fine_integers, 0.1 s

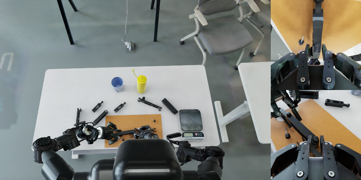R 291 8 52, 45 65 -61, 82 -57 -1, 21. L 279 107 35, 11 -66 -74, 99 17 0, 32. Camera 34 -2 1272, 41 1 -91, 0 -100 -1
29103,771,5158,-22166,-11561,-10799,2103,27942,10682,3494,16152,19235,-6245,3201

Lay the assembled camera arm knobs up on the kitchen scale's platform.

29093,768,5168,-22176,-11557,-10786,2716,28073,10730,3665,16128,19184,-6256,3360
